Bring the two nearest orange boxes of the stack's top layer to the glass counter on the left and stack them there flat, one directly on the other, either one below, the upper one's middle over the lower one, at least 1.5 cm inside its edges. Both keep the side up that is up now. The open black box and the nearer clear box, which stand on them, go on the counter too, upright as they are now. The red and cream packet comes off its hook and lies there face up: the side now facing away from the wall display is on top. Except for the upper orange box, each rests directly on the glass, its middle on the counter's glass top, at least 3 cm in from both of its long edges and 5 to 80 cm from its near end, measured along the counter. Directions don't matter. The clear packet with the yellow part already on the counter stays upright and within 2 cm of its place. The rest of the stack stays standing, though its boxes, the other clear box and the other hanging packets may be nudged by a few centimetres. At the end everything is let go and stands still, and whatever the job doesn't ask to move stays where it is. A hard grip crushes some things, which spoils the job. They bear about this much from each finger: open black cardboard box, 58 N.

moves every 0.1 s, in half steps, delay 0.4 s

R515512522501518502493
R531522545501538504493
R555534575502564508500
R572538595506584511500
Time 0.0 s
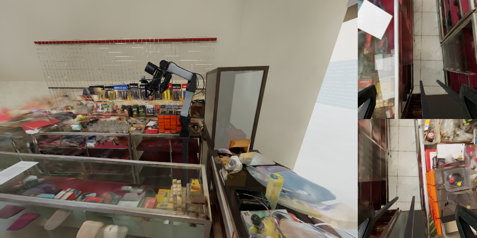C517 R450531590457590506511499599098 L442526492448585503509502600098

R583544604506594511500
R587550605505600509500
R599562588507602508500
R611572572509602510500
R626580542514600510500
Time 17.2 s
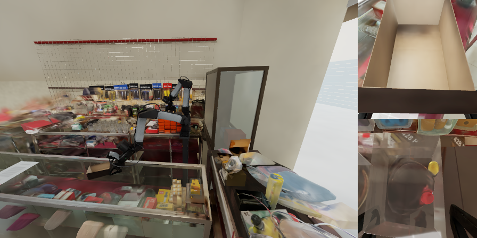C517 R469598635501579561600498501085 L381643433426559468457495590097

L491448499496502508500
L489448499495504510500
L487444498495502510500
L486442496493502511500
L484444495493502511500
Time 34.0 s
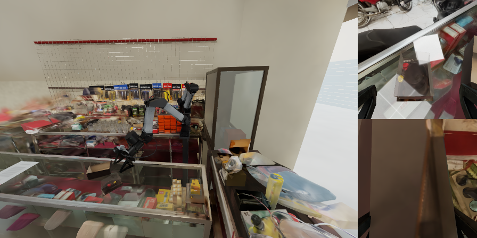C517 R502609629496583556600500507071 L405623410440553440427497569097

R500500500500500500492
R500500500500500500492
R492454496503498501492
R485408492505496503490
R481368491510496505490
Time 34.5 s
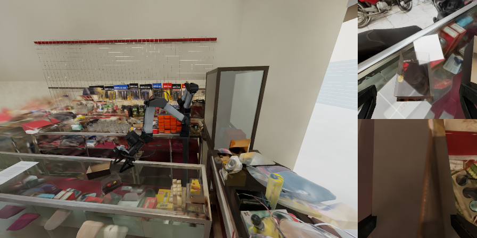C517 R502609629496583556600500507066 L405623410440553440427497569097

R477342501518500509490
R477328505523500512490
R479330498523500512490
R444360497516470512490
R413386496512442511490
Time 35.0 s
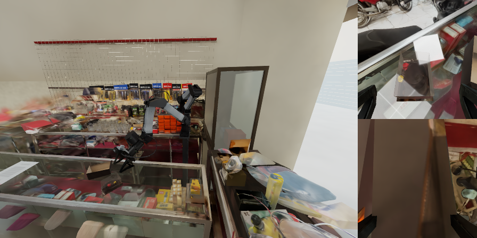C517 R502601622497587549599497511066 L405623410440553440427497569097

R396432503506424506490 L512484532500518500500
R391466507504414501490 L522468562500536500500
R382476504504404501490 L530438604497562503500
R373466496506392505490 L529412625494582508500
R369458484507386508490 L534406640493594511500
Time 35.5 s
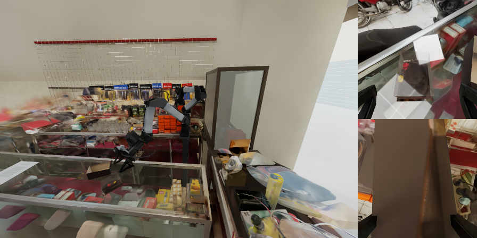C517 R491575619482583552595500532066 L406624411441554440428497569097

R368456474508382512490 L534408649493602511500
R377462455506380513490 L536416661495606510500
R385464446507380517490 L540414666493610513500
R394470430508380518490 L536412669493612517500
R403476417507380521490 L536412669491616519500
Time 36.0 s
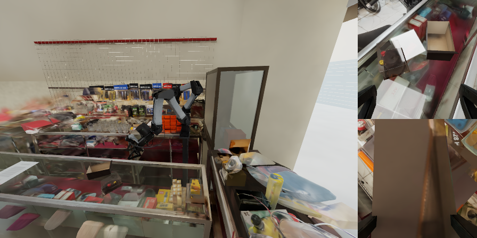C517 R471578617461587529560500580066 L417610435421555473464495593097

R414484401505382522490 L531420666493616523500
R423490390503382522490 L520420657491618532500
R433498379500384521490 L501420644490618541500
R440502374498384521490 L495426638489616545500
R443504371496386522490 L491440633492612547500
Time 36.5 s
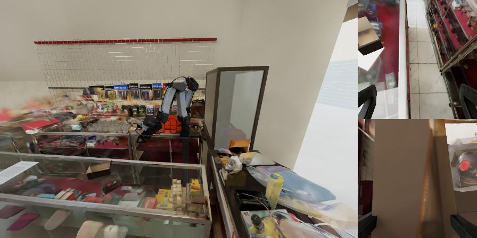C517 R456582602452587493492504600066 L432599468426559532528484595097

R445506371493388523490 L495460630497610543500
R446506368490390522490 L498474633501608537500
R448508369490392520490 L498482633503606537500
R454502389490410520490 L494496615504584534500
R460496412488428521490 L491508593505564530500
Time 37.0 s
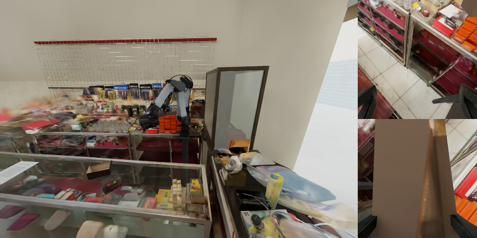C517 R450590577470587460427506568066 L437588497466553578586483549097

R469484447487456519490 L491510553503536518500
R473478469486476515490 L489508524504518511500
R477472480487488512490 L487504506504506507500
R479472481487492511490 L486504502505502503500
R481474481486494509490 L486504502
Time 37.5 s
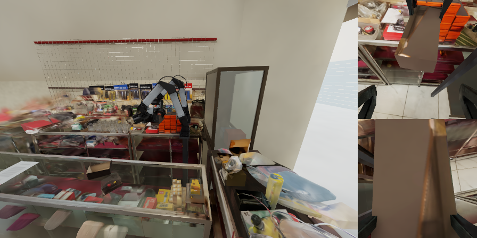C517 R446597559494586449402505520066 L439586519506550587600495496097

R482474483486496509490 L486504502
R484478484488496508490 L489502504
R492484488491498505490 L493498504
R495490491 L495496504
R499496496 L497496503
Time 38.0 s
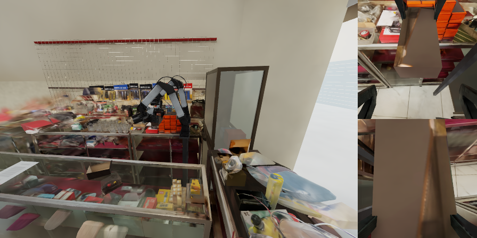C517 R445595558494585447401502515066 L439587519507550587600497493097

hold
hold
hold
hold
L512512538502504499500
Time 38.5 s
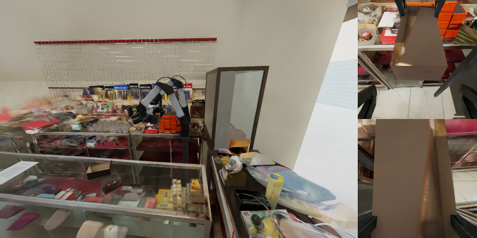C517 R444593557492582443401501514066 L438587520507548587600498494097

L522522577504506499500
L536528600504506492500
L542520600503502484500
L532506582502496485500
L529500571501492483500
L523494539501490483500
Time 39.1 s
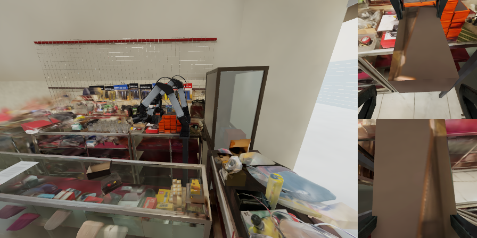C517 R444593557492582443401501514066 L439592530510547587599503487097

L519492515498490482500
L512490498498492488492
L510490497499496496492
L510490497500496500483
L508490498500498500483
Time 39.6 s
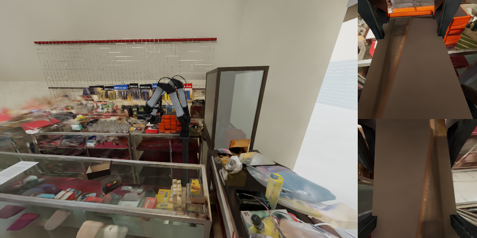C517 R444593557492582443401501514066 L442594543513546588599498487097

L510494497500498500483
L508498498499498498483
R497498497 L508500500501500497483
R495498497 L506500500501500497483
R495496497497506497490 L504500501502500499483
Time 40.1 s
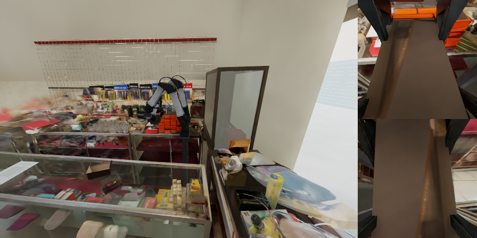C517 R445594557494583444401501513066 L442593543511547588599497488072

R495496497497506497490 L504500501502500499492
R495496497497506499490 L506500500501500497492
R493496498497506499527 L504500501501500497492
R495496497497506499527
R496498499497504499515
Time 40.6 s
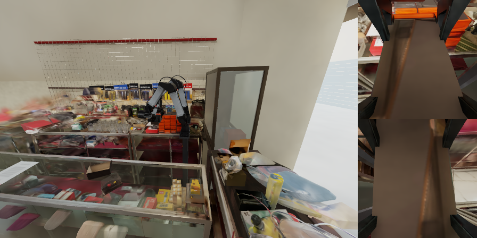C517 R445594557494583445401501511066 L442593543511547588599497489066

L492494502
R501504504 L492494502
R501504504 L492494502
R504476526 L478492469502498506490
R507450544 L463490436502496506490
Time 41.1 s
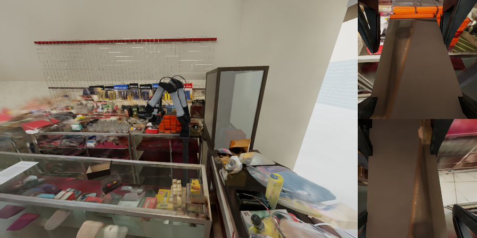C517 R444593556493581442401502515091 L444594543512547587599495489066

R506426572504512507500 L470500405500488508490
R510414591506526511500 L481518393499484511490
R517426595506552511500 L493522377499462511490
R521446594506572511500 L495522363500440508490
R535468585501588502500 L500516353499422504490
R545484578492596494500 L499504356502414499490
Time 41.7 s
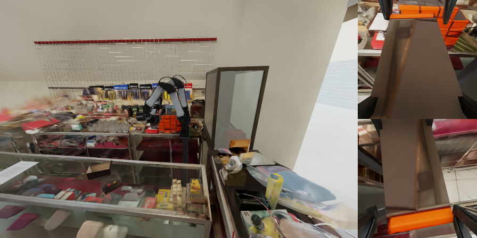C517 R445583565490581442403505524091 L441592530506547588600493497066

R547492577488602489500 L509512355502410493490
R548494579486604490500 L516522350504408486490
R547496582486608490500 L526528349509406482490
R547498582484608490500 L530532348510406484490
R549504583484610490500 L541540351514410483490
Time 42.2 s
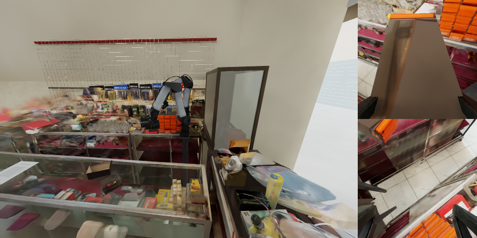C517 R447571584452579461430492571091 L440596500457547577588504547066

R552512584484612490500 L549546355516412484490
R558524585484614490500 L556550357517416486490
R562534585484616490500 L564558363520418485490
R570548583484618490500 L568560357519422488490
R576554581487618492500 L568556349514422491490
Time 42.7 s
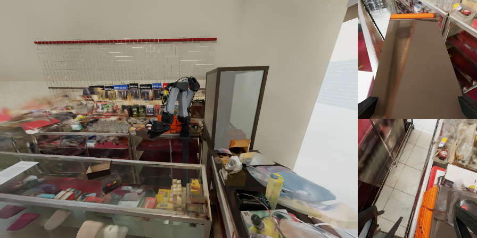C517 R451565601435576497489495599091 L445600468419547536542504590066

R583566579491620490500 L571556346513424494490
R587570576493620492500 L572554343513424494490
R594578573495622491500 L576556340513422494490
R594580567495620491500 L579554337511420494490
R594604560497616490500 L570574354513426496490
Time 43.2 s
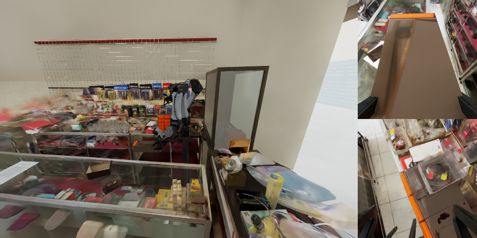C517 R459569616446578533554502584091 L456609438412546492491500600066

R593620555499610490500 L562590369513432496490
R577620532501580489500 L531612413513454496490
R562610516501552491500 L506622446511472494490
R547568504503530491500 L499604471507482496490
R541542496500518487500 L500582481503488495490
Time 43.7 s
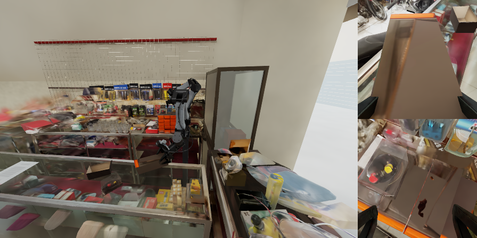C517 R470585631480581555595503530091 L466619410423547457450497587066

R535520497503512489500 L505564488500492494490
R531516499503508489500 L509560489500494492490
R530518497503506489500 L508544491500494492490
R529518497503506489500 L508528491498494492490
R524514497501506491500 L507514487494494495490
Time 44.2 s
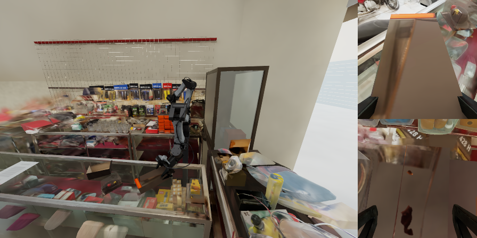C517 R474596634491581557599504511091 L466638405427550453442492581066

R515508500502504493500 L507512487494494495490
R508504500 L507514489496494495490
R504502499 L508514491496494495490
L506512492496496495490
L505506494
